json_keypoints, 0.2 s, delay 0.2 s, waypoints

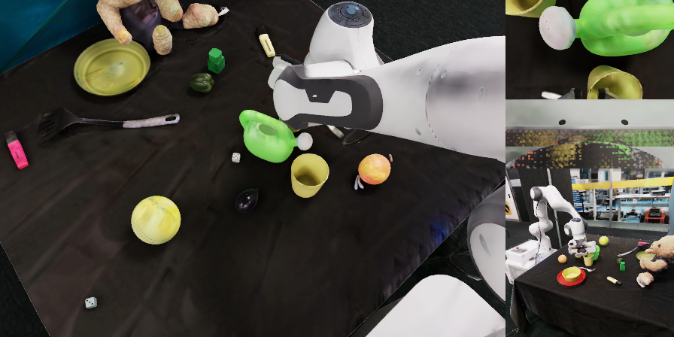R 541 -168 73, 10 4 -99, 94 34 11, 23. Camera 244 245 761, 35 -30 -89, -64 -77 1
{"arm": {"points": [529.5, -173.2, 192.6, 521.1, -175.7, 71.0, 561.5, -161.2, 75.5]}}

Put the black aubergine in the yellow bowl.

{"arm": {"points": [523.2, -161.5, 245.0, 514.8, -164.5, 123.3, 555.4, -149.6, 128.0]}}
